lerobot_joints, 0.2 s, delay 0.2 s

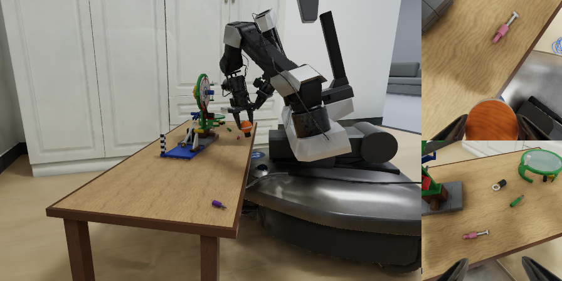R joints 76 104 -22 3 -49 90, 136 -182 439, 48 -12 -87, -25 -97 0, 58. L joints -62 139 -99 45 4 -8, 169 -35 385, -22 -5 -98, -78 -60 20, 50. Camera 76 1048 600, 21 -95 -25, -98 -21 0
{"right_j1.pos": 76.1, "right_j2.pos": 103.9, "right_j3.pos": -22.0, "right_j4.pos": 3.4, "right_j5.pos": -48.9, "right_j6.pos": 89.6, "right_grip.pos": 62, "left_j1.pos": -62.4, "left_j2.pos": 138.8, "left_j3.pos": -98.5, "left_j4.pos": 44.7, "left_j5.pos": 3.9, "left_j6.pos": -7.8, "left_grip.pos": 53}

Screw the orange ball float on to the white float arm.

{"right_j1.pos": 76.1, "right_j2.pos": 103.9, "right_j3.pos": -22.0, "right_j4.pos": 3.4, "right_j5.pos": -48.9, "right_j6.pos": 89.6, "right_grip.pos": 62, "left_j1.pos": -59.7, "left_j2.pos": 132.6, "left_j3.pos": -90.1, "left_j4.pos": 40.2, "left_j5.pos": -2.3, "left_j6.pos": -21.3, "left_grip.pos": 9}
